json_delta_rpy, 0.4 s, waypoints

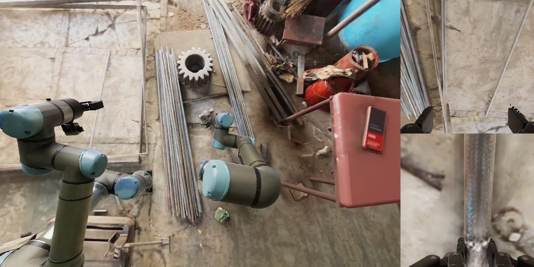R 372 -212 10, 23 11 -97, -44 90 0, 28. L 391 357 422, 48 3 -88, -1 100 2, 88. Camera 121 -61 1080, 16 -6 -99, -9 -100 5

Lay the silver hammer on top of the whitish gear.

{"right": {"position": {"x": -0.1, "y": 0.2, "z": 30.4}, "grip": 0.00}}
